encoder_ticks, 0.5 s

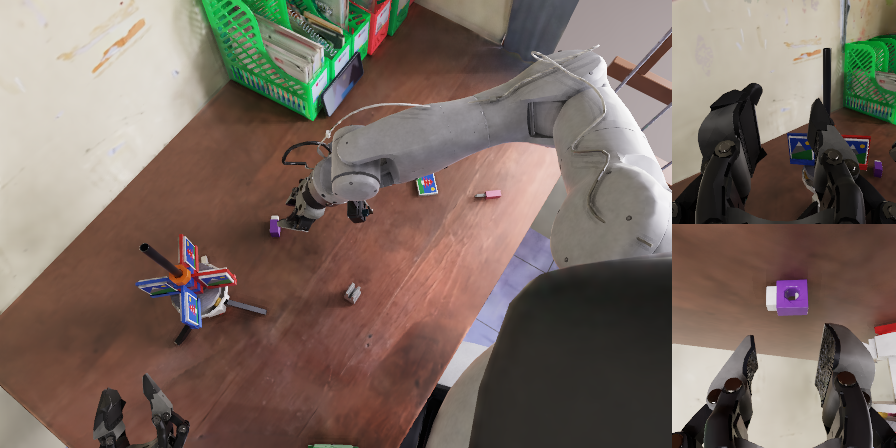R joints -61 -23 45 -107 154 -15 -45, 429 -304 76, 47 16 -87, -33 95 0, 45. L joints 66 -46 -48 -108 53 -7 20, 458 59 350, 61 -74 28, -75 -65 -9, 31. Camera 229 -14 903, 12 -34 -93, -94 -34 0
1356,1788,2558,833,3805,1875,1534,45,2797,1523,1496,824,2652,1967,2278,31

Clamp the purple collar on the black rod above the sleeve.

1370,1751,2546,879,3779,1907,1535,67,2797,1523,1496,824,2652,1967,2278,32
